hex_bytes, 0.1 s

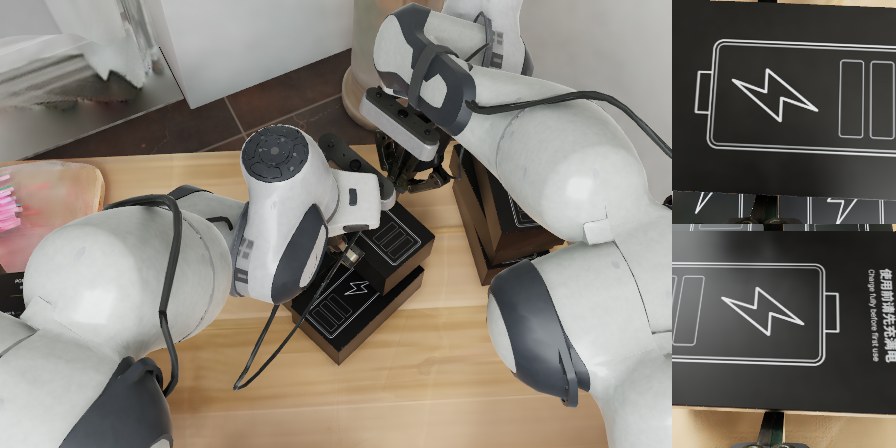R 83 1058 611, -32 89 -33, -71 0 70, 0. L -4 1049 522, 17 97 17, 71 0 -70, 0. Camera 1166, 0 88 47, 100 0 0

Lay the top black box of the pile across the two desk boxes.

7F380781B8058027F4FFD7F180482C80E8007FDFEC
